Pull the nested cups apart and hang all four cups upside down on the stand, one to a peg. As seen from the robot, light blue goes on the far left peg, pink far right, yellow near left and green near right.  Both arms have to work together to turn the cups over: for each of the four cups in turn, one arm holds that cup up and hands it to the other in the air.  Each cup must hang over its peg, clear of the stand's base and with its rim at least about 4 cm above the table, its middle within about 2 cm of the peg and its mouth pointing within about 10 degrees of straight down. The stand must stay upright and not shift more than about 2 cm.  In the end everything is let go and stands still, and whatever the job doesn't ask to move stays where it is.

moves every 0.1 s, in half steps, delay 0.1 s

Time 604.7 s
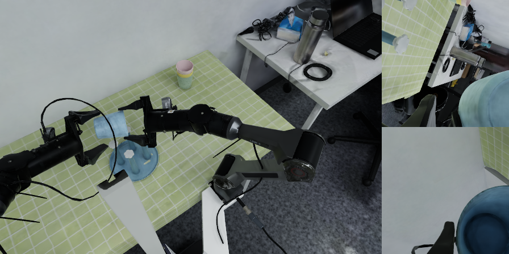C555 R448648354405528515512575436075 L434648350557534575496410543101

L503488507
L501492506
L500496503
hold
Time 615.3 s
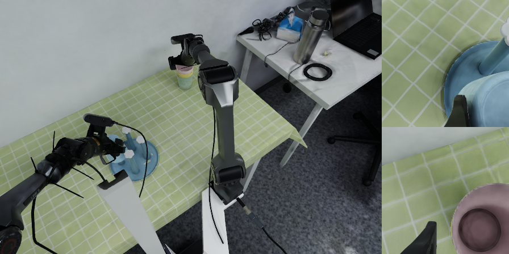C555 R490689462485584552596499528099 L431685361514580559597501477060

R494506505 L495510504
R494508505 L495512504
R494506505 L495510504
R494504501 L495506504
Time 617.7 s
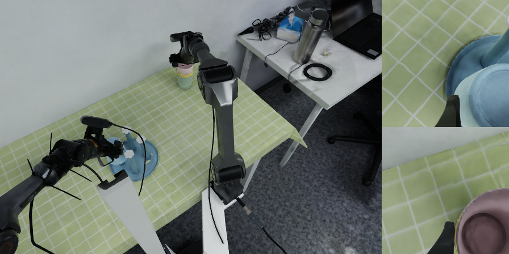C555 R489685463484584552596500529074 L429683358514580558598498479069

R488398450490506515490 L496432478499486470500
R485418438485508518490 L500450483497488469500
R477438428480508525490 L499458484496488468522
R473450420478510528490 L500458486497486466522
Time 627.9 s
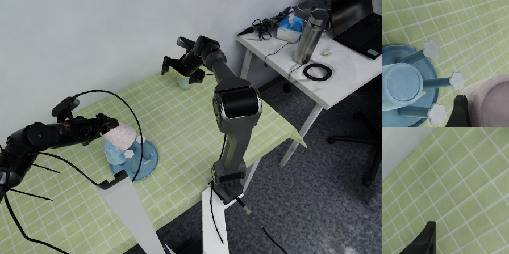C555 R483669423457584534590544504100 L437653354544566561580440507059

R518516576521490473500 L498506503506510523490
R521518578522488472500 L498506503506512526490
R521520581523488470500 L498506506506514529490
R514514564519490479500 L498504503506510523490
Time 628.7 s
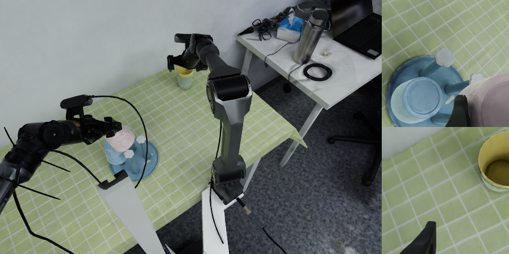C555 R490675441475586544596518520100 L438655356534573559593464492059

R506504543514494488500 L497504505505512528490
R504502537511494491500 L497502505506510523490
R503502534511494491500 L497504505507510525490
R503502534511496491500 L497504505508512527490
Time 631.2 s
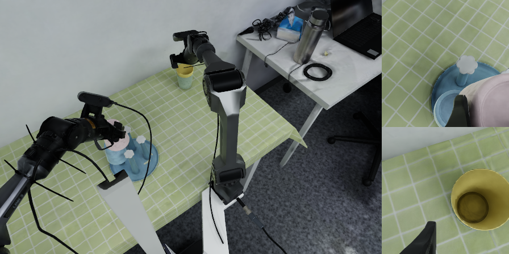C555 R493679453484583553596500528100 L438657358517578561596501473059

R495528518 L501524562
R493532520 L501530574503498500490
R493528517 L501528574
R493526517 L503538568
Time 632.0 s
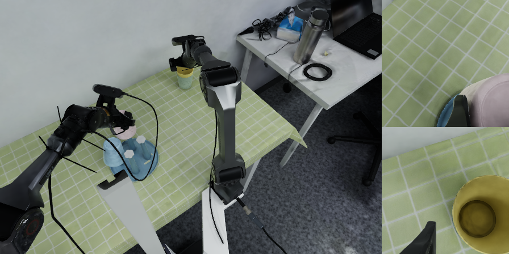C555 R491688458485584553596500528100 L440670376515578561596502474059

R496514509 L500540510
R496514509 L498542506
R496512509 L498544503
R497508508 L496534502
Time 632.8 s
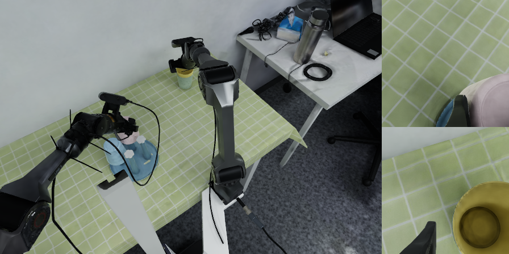C555 R490692461485583553596500528100 L440681378516579560596501473059

R498508506 L497524500
R499506504 L496520502
R498508506 L494520501
R498508506 L496522499
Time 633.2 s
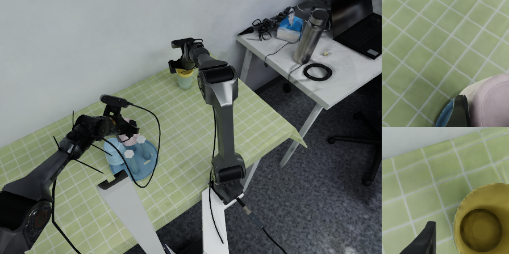C555 R490693462485584553596500528100 L440683378516579560596501473059

R498506506 L496518499
R497508505 L496520499
R497508505 L496522499
R498506503 L496520499
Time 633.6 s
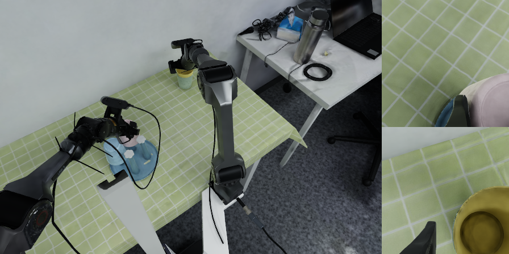C555 R490695463485584553596500528100 L440685378516579560596501473059

R499504502 L496516499
L496510499
L496508499
L494508498
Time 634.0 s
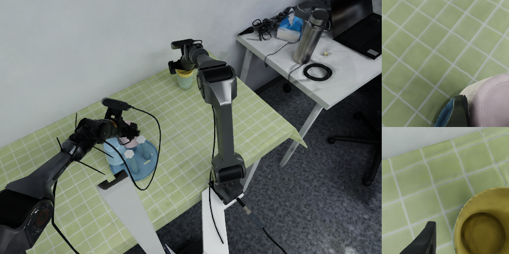C555 R490696463485584553596500528100 L440687378516579560596501473059

L496506499
L497504500
hold
hold
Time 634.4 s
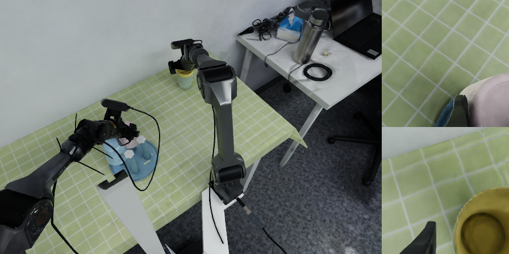C555 R490696463485584553596500528100 L440688378516579560596501474059

hold
hold
R500500500500500500464 L500500500499500502514
R500500500500500500464 L498500499499500502510
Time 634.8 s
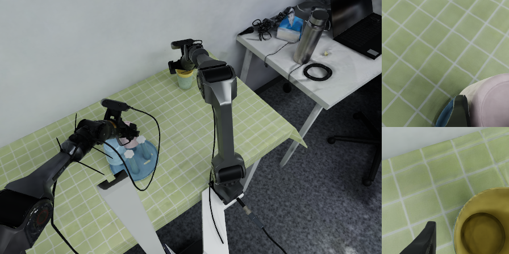C555 R490696463485584553596500528093 L440687378516579560596500474061

R500500500500500500478 L498500499499500502505
R500500500500500500490
R500500500500500500490
R500500500500500500490
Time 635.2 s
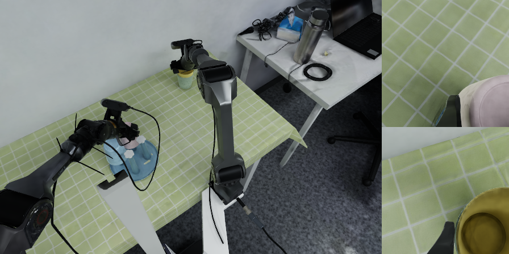C555 R490696463485584553596500528075 L440688378516579560596500474068

R500478500 L497480490
R501456498 L496460485
R500418493497502500490 L490430469500496490500
R501386488 L487404459499490480500
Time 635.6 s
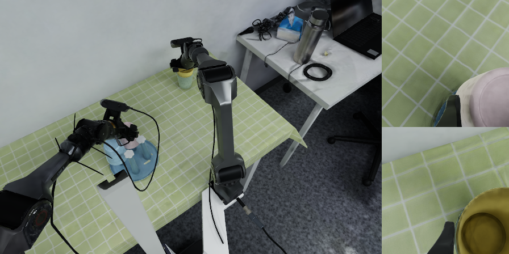C555 R489693464484584553596500529075 L439686376516580558597500474068

R495382469494504508490 L487414459498488474500
R491396450490506515490 L488440462495486469500
R486418436485508518490 L490462466492486470500
R480438425480510525490 L493474465490486469523
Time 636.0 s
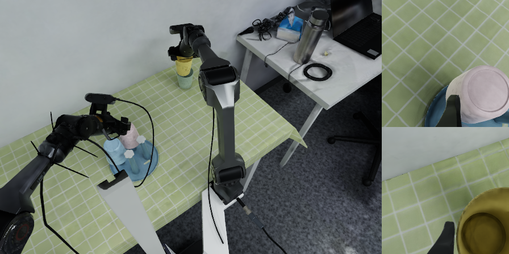C555 R488676460482584551596505527075 L437672371522577559597487481068

R475448417478510528490 L493472465491486467523
R478458421479510527490 L494474471495486469512
R475472414476510527490 L494474471495486469500
R474480408473510528490 L494474471494486467500
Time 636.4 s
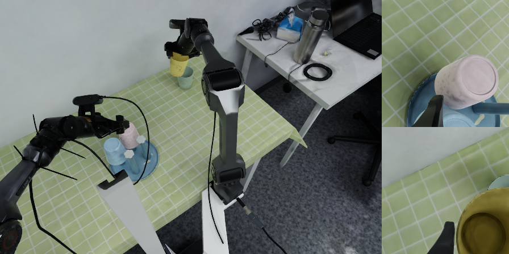C555 R484667449472585544596521521075 L435668367529576558595470491090

R477484418477510526490 L496476475495488469500
R475484414476510527490 L494476474495488469500
R473484410475510529490 L495476472493486468500
R475488417476510527490 L497480473494488471500
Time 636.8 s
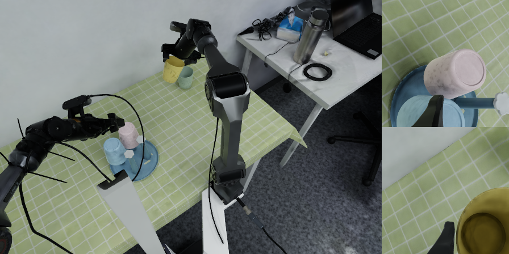C555 R481664438462585536593536511075 L433665364537572559589455500090

R474488416476510527490 L497478473493486468500
R472486412475510529490 L495476472494486467500
R474488418477508526490 L496478475495486469500
R472486414476508527490 L496476475495486469500
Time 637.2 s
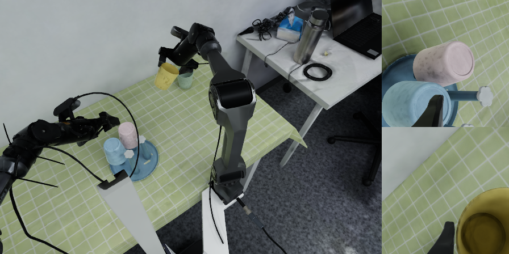C555 R476662426452582529586550501075 L432662360543567560580441509090

R471486409475508529490 L495476472494486467500
R474488416476508527490 L496478475495488469500
R473486413476508527490 L494478474493486468500
R471486409475508529490 L495476472494486467500
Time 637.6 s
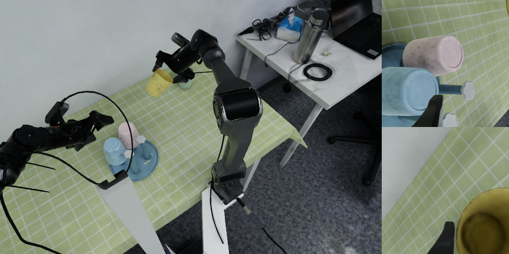C555 R472660414441577524578562490075 L430658357548562562568429518090

R473488417476506527490 L497478473495488469500
R472488414475506529490 L497478473494488467500
R471486409474508530490 L497476473493486465500
R475488417477506526490 L496478475495488469500
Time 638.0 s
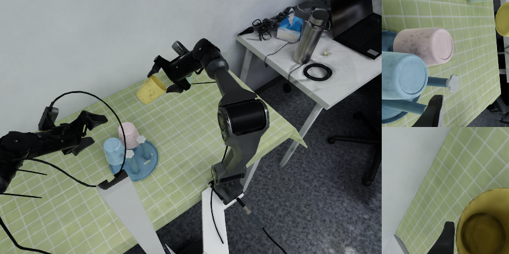C555 R468658402431570519567571479075 L428655354552556565554420525090

R472486414476508527490 L496476475493486468500
R471484413475508529490 L495476472494486467500
R475488421476508527490 L498478474493488468500
R475486421476508527490 L498476474494488467500
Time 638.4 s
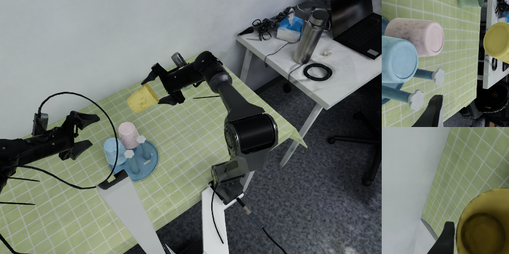C555 R464655389423562515555577467075 L426652351554549568538413532090

R474486418477510530490 L498476474494486464500
R477486425479510527490 L499478477495488469500
R475486424478510528490 L503476478494486467500
R473484420475510529490 L506476477493484461500
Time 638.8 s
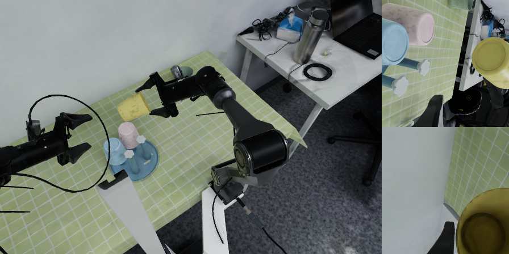C555 R460653378415551513541580456075 L425648348556542571520410538090

R481490440479506522490 L507482483495488469500
R484490447482506519490 L513486492497490473500
R485492448485506518490 L520490499496490478500
R490496459487506515490 L514492500497492483500
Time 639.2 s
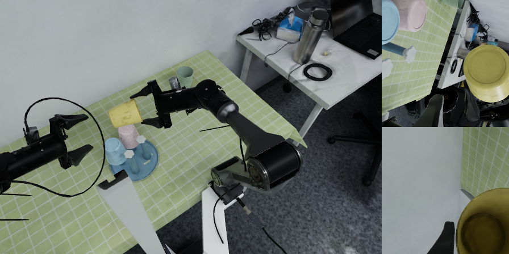C555 R456651368410542513530580448075 L426646346557536574503409541090

R491496464488506514490 L521496505498494489500
R491496464488504514490 L523498509500496493500
R495498472490502510490 L520500507
R497498473489502509490 L518504505
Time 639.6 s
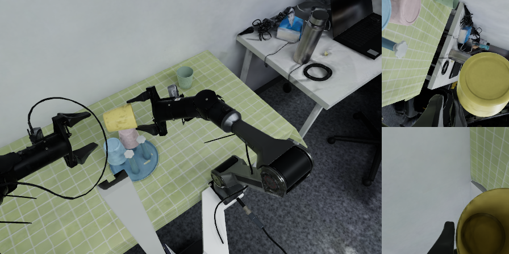C555 R454650363408536514522579443075 L429645348556533576497409542090

R495498472490502508490 L519508508
R497498476493502507490 L515508506
R498500479493502507490 L514508508
R498500479493502507490 L514508508
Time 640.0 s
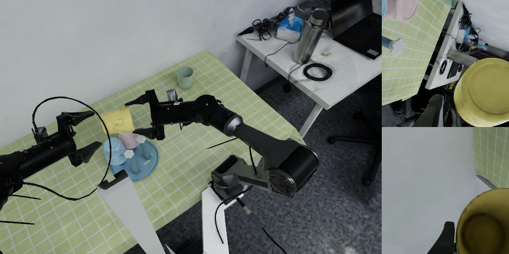C555 R453649360407533514518578440075 L431645349556533576496409542090

R498502479491502506490 L514506508
R498500479491502506490 L516504509
R498500479493502507490 L516504509
R498500479493502507490 L515502510
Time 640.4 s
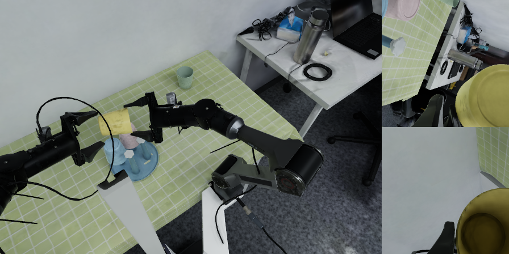C555 R452648357406530515515577438075 L432647350556533576496410543090

R500502486495500504490 L510498507
R502504490 L507496505
R504504491 L505494503
R503504492 L505494503
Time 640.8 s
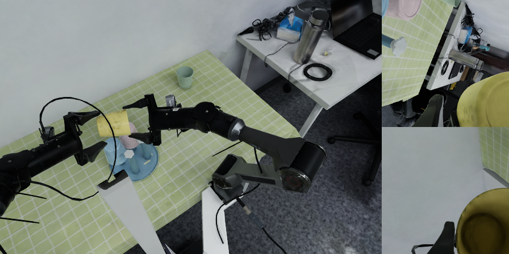C555 R452648356405528515513577437075 L433647350556533576496410543090

R503504492 L505494503
R503504492 L503496502
R502504494
R501504496
R501502496
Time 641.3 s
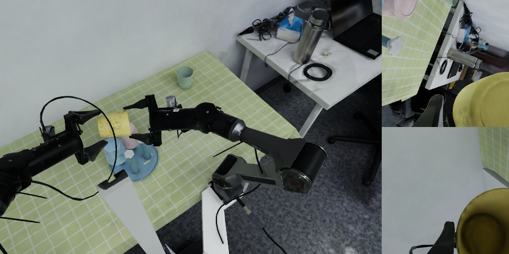C555 R452649356405528515513576436075 L434647351556533576496409542090

hold
hold
hold
hold
L500500500500500500460
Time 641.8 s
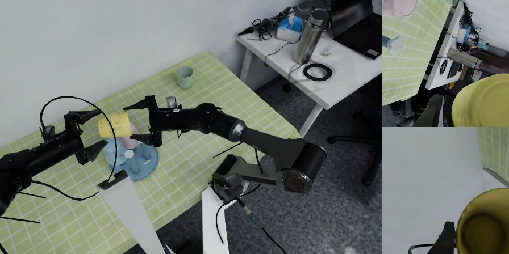C555 R452649355405528514513576436075 L434647351556533576496409542090

L500500500500500500460
L501500498500500500471
L500498500500500500490
L500498500500500500491
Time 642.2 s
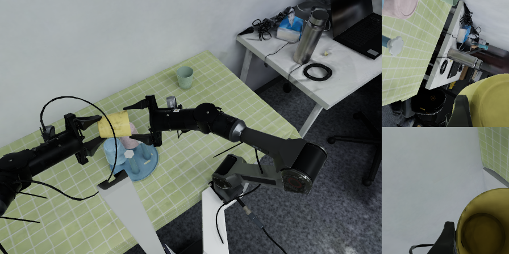C555 R452648355405528515513576436074 L434647351556533576496409542058

L500500500500500500491
R500500500500500500526
R500500500500500500526
R500500500500500500517
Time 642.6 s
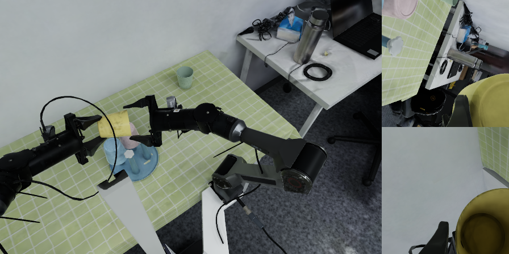C555 R452649355405528515513576436090 L434647351556533576496409542058

hold
hold
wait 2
R520498502 L501500498502504504490
R539496503 L502502497503506510490
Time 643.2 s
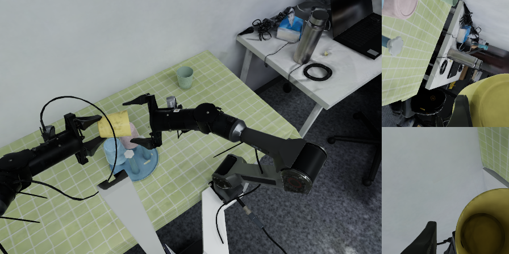C555 R452648355405528515513576436099 L434647351556533576496409542058

R556504522506500492500 L505504493504508515490
R561514538512500479500 L506506492503512520490
R549516535512498479500 L506504492505512518490
R537516545518496474500 L507504490505514521490
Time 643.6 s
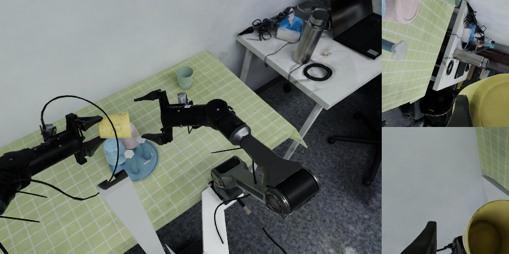C555 R461649360407532518514577437099 L434647350556535575503409540058

R529518560525496468500 L509508487507516525490
R520516551520496472500 L508508489505514521490
R521522561521498471500 L509508487506516523490
R519526570521496466500 L508506486506516526490
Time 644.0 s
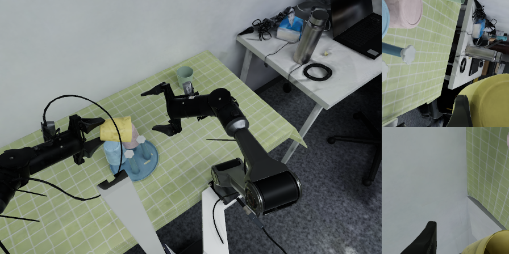C555 R465651368412542521526581447099 L435648349557539572516409537058

R515522559517498473500 L508504489505514521490
R517524566520498472500 L508506486507514522490
R520526575522498469500 L508504486507516525490
R518520569520500472500 L506504487507514522490
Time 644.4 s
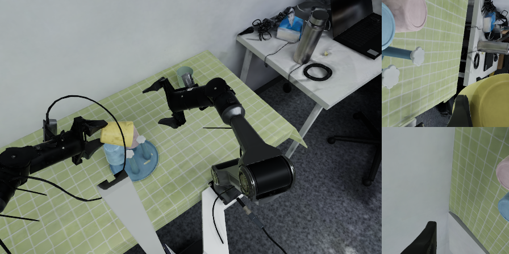C555 R467654376418553522539580455099 L435649348557544570529410533058

R521522574521498471500 L506502487507516525490
R524526580523498467500 L508502486509516526490
R521522568521498473500 L506500487507514522490
R523524575521496471500 L505502486507514522490
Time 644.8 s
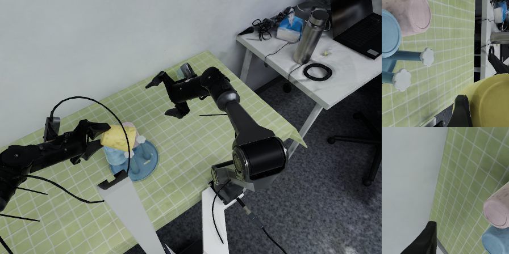C555 R470658386426562526552577463099 L436651347556549566543414528058

R526526582522494469500 L505500486507514525490
R523522572520496472500 L505500486507514522490
R528524576521496471500 L505500486507514525490
R530524582523494467500 L503500485509516526490
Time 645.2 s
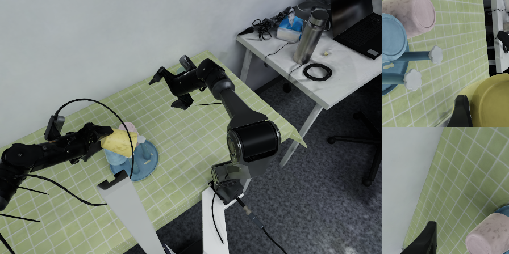C555 R473662396435570530564572472099 L437652345555554564554419522058

R525520572520494472500 L502498487508512523490
R529522577521492471500 L502498487508514523490
R532526583522490469500 L503498485509514526490
R529522574520492472500 L504498488507512522490
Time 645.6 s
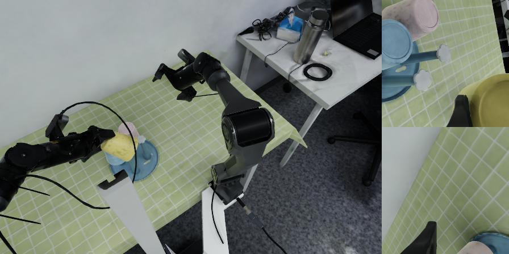C555 R476666406444576534575564482099 L438653344553558562565425515058

R532522576521492471500 L502498487508514523490
R533524582520490468500 L502500487507514525490
R530520572520490472500 L501498488507512522490
R532524576519490469500 L501498488508512523490
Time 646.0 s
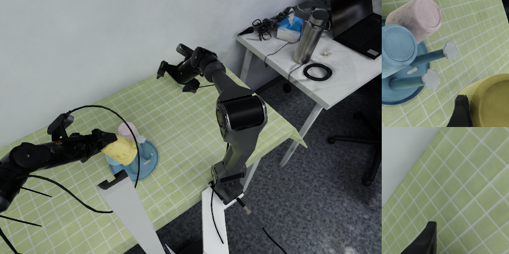C555 R479670416453580537585553492099 L439654342550563560575434507058

R533526582520488468500 L501498488509514526490
R530520572518490474500 L501498488508512520490
R532522576521488471500 L501498488508512523490
R533524582520486468500 L501500488509514526490
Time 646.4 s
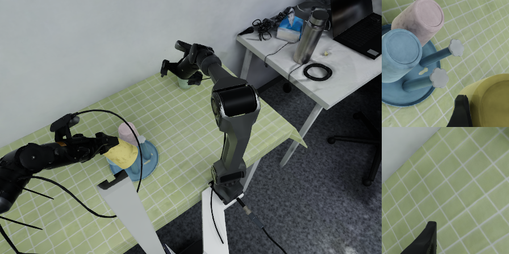C555 R482674426462583541591541502099 L439654341546567558582443500058

R529518570517488473500 L500498490508510523490
R531518568517488473500 L500498490508512523490
R529520570518486471500 L501498488509512526490
R529520570518486471500 L501498488511516530490
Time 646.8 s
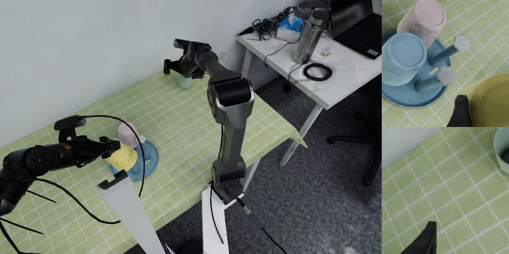C555 R486678436470584545596527512099 L440655339542570557589454491058

R529520567517486473500 L499500487511516532490
R526516557515490479500 L499500487511516532490
R522512552513490482500 L499500487511516532490
R519510545512492484500 L499498487511516532490
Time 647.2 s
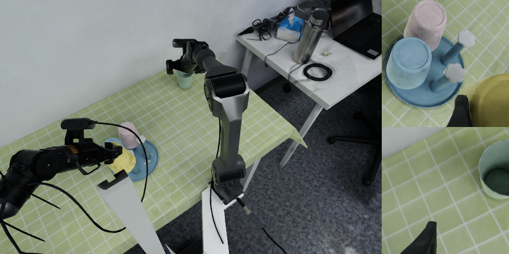C555 R488682444477585548597514521099 L441657338535574557594471480058

R518508540510494485500 L498498489511516532490
R515504530508496489500 L496496492508510523490
R515502528509496491500 L495494494506508519490
R514502529509496491500 L497494493507508517490
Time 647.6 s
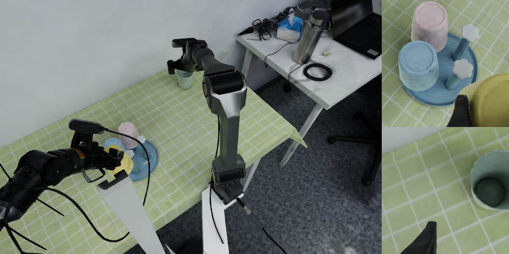C555 R490683447481585549597508525099 L442658336529577557594487470058

R512502528509496491500 L497494493507506517490
R514504529507496490500 L496496495508506516490
R515504530507496490500 L495496494507504515490
R515502528509496491500 L495498494505504511490
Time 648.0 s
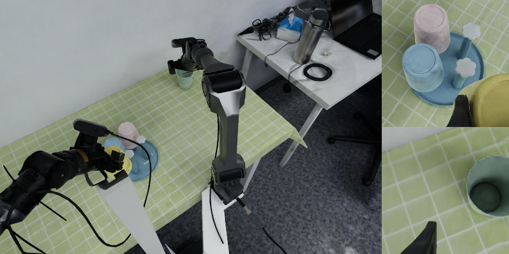C555 R490684449482585550596504527099 L442658335525578558594496465058

R514500522506498495500 L493498495503502507490
R512498518505500496500 L493500495
R510498517 L495498497
R510500514 L495498497
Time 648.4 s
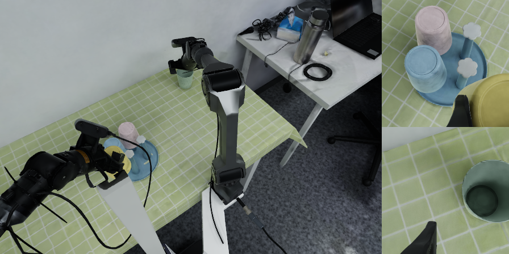C555 R491685451483584551596502528099 L442657335523578559593499464058

R510500514 L495498497
R506500512 L495498497
R504498508 L497500498
R502498504 L498502499
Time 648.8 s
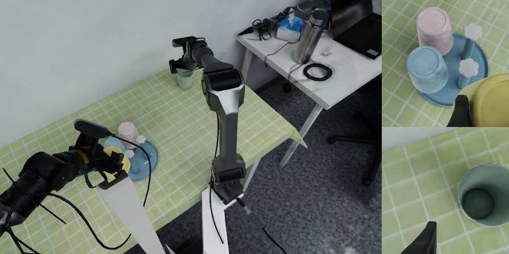C555 R492685452484584552596501528099 L442657335523577559593500463058

L498504499
L498504499
hold
hold
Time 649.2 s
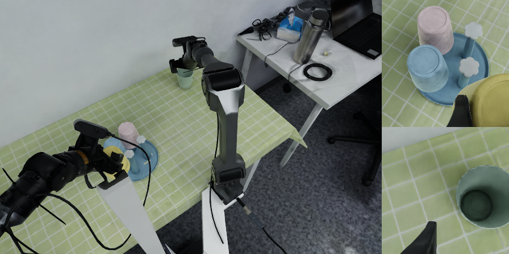C555 R492685452484584552596501528099 L442657335523577559593500464058

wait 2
R500510507 L503506520
R498520516 L508512537
R498528520 L515524562
R497532522 L521528578504500498490
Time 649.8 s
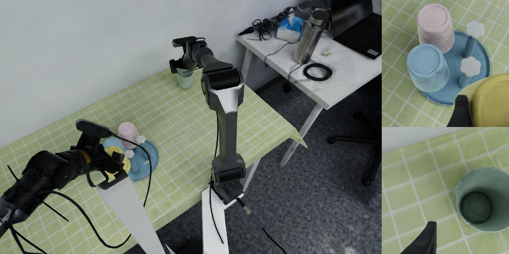C555 R492686454484584553596500528099 L442659337522579558593501464058

R496528519 L521524574507502497490
R495526521 L518536564
R495526521 L517550559502502497490
R495518514 L513538544
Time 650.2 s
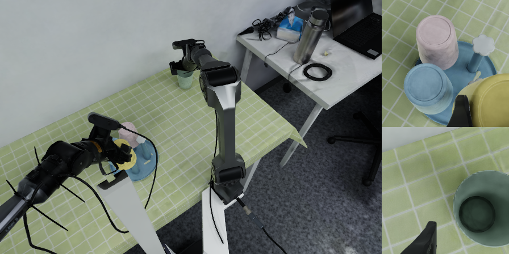C555 R492692457485584552596500528099 L444666346522578558593501463058

R496518512 L509542529500500497490
R496518512 L506544519500500500490
R495518514 L505548513
R494518513 L503552510
